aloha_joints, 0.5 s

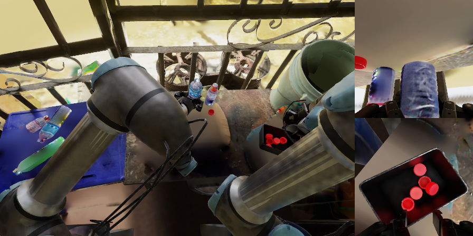R joints 40 -72 125 -142 -88 -1, 407 -533 100, 2 4 -100, 75 66 4, 43. L joints 40 -30 110 -230 -75 -9, 613 -137 66, 74 -47 -47, 53 85 -1, 55. Camera 78 8 867, 46 -6 -89, -4 -100 5
[0.702, -0.530, 1.921, -4.020, -1.302, -0.151, 0.62, 0.705, -1.261, 2.184, -2.476, -1.533, -0.012, 0.50]

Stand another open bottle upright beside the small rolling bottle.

[0.702, -0.498, 1.907, -4.041, -1.303, -0.150, 0.16, 0.741, -1.188, 2.208, -2.350, -1.557, -0.472, 0.48]
